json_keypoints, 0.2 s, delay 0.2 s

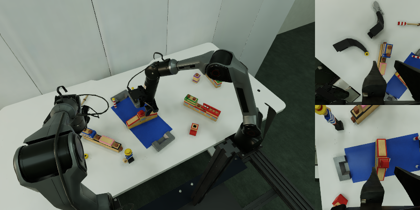R 336 -4 92, 0 25 -97, 100 2 1, 53. L 308 289 155, 22 9 -97, 74 -66 11, 50. Camera -179 207 804, 55 -30 -78, -48 -88 0
{"right": {"points": [335.7, -33.6, 207.8, 299.8, -4.4, 91.3, 372.3, -3.2, 91.8]}, "left": {"points": [280.6, 278.1, 271.4, 333.5, 266.2, 158.8, 281.6, 312.3, 151.2]}}

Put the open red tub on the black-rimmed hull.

{"right": {"points": [228.3, -55.5, 208.7, 210.3, -88.0, 88.1, 283.7, -62.7, 95.6]}, "left": {"points": [280.6, 278.2, 271.5, 333.7, 266.2, 158.9, 281.7, 312.5, 151.3]}}
